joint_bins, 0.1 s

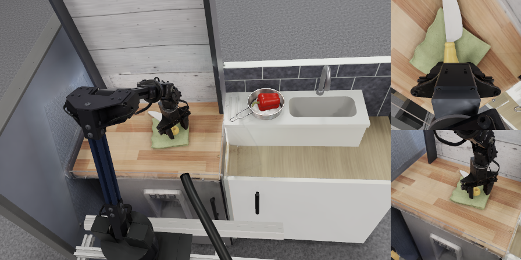R joints -6 20 22 5 45 -57, 320 -32 23, 2 1 -100, 73 -69 1, 41. Camera -195 -254 715, 58 20 -79, 13 -98 -15

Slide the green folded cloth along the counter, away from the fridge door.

128 117 125 127 142 129 191
